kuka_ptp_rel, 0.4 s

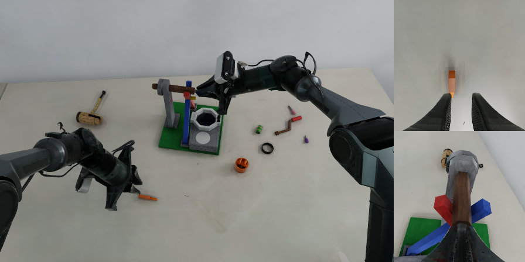R joints 14 130 -103 68 55 -106, 493 -12 183, 24 85 -47, 97 -20 14, 10. L joints -4 105 -50 -33 44 -64, 275 175 57, -3 -35 -94, 98 -17 3, 21. Camera -2 27 714, 56 -3 -83, -5 -100 0

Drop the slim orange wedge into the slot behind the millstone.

R: GRIP(0.0)
L: PTP_REL {A1 -0.09, A2 0.47, A3 0.29, A4 0.17, A5 -0.61, A6 0.14}
L: GRIP(20.1)
